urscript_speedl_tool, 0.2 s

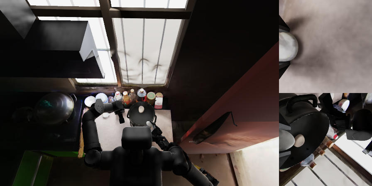R 92 1211 394, -48 28 83, 58 -61 54, 39. L -182 1444 592, -6 98 21, -96 0 -28, 54. Camera 1470, 1 87 49, 100 -1 0

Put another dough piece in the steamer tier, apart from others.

speedl(in_tool([0.114, 0.023, 0.222, 0.62, -0.20, 0.36]), a=5) # right
rq_move(165) # right
speedl(in_tool([0.001, 0.002, 0.000, -0.01, 0.00, 0.00]), a=5) # left
rq_move(140) # left
